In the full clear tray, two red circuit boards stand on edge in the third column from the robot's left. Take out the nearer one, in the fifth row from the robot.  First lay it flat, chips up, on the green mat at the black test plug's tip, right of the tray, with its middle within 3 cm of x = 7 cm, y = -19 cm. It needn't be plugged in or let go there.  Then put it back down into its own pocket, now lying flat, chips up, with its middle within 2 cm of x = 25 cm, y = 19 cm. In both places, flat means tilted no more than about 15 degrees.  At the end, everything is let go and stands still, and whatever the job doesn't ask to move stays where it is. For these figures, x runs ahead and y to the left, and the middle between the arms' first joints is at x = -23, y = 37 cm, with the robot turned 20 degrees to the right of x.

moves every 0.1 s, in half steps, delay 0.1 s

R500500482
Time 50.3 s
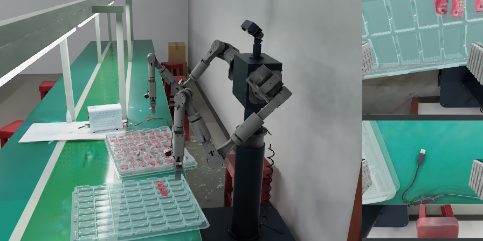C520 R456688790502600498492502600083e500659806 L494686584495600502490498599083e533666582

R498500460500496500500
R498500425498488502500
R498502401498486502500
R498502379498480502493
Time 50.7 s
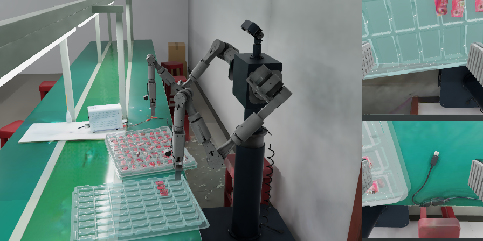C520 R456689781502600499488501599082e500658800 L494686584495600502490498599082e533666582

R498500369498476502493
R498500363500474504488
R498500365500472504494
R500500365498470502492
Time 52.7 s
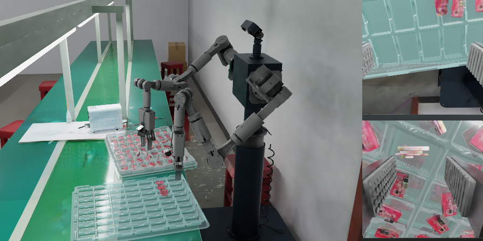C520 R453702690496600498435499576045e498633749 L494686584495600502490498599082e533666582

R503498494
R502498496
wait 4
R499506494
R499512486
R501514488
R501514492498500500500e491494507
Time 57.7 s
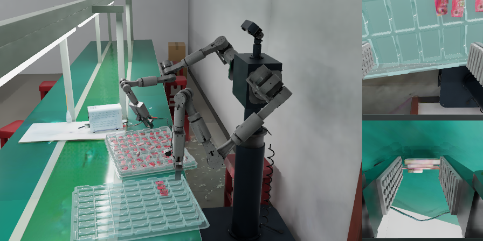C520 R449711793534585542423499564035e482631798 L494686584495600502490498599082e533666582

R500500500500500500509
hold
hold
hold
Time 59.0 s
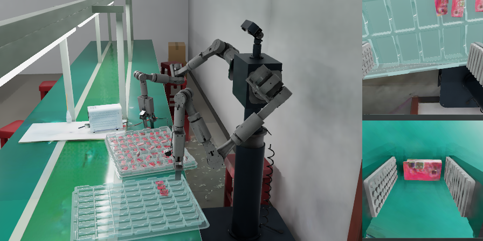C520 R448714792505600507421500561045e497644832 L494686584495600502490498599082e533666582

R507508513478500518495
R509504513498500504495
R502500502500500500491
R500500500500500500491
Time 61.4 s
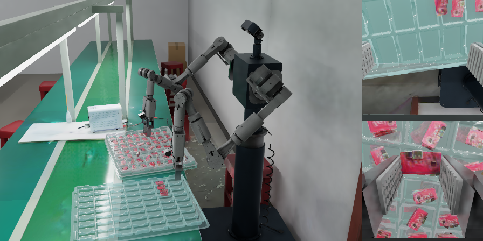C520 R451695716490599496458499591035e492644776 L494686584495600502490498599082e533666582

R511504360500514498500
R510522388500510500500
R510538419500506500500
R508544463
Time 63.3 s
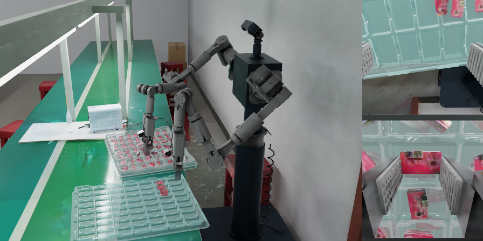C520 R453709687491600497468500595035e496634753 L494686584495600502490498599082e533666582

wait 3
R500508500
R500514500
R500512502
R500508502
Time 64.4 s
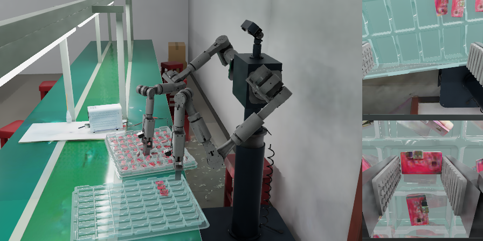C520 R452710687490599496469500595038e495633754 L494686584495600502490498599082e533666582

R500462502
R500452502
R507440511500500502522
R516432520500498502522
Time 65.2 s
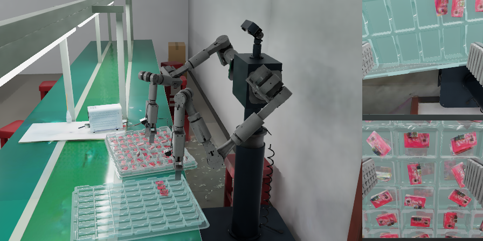C520 R457693691491599496468500595077e490629759 L494686584495600502490498599082e533666582

hold
hold
hold
hold
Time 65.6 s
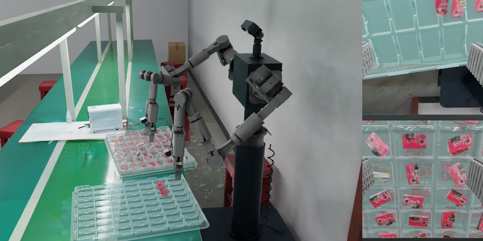C520 R456692691490599496468500595079e489629760 L494686584495600502490498599082e533666582

hold
hold
hold
hold
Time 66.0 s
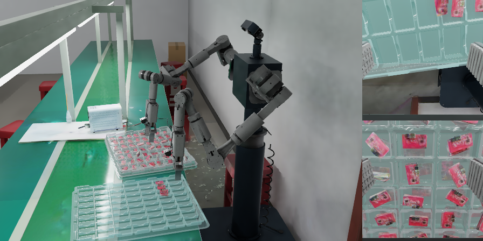C520 R456692691490599496468500595079e489629760 L494686584495600502490498599082e533666582

hold
hold
hold
hold
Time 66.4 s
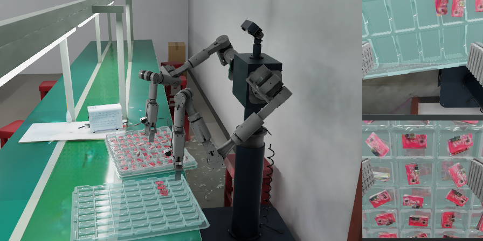C520 R456692691490599496468500595079e489629760 L494686584495600502490498599082e533666582

hold
hold
hold
hold
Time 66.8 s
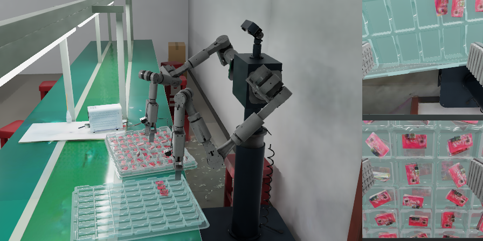C520 R456692691490599496468500595079e489629760 L494686584495600502490498599082e533666582

done
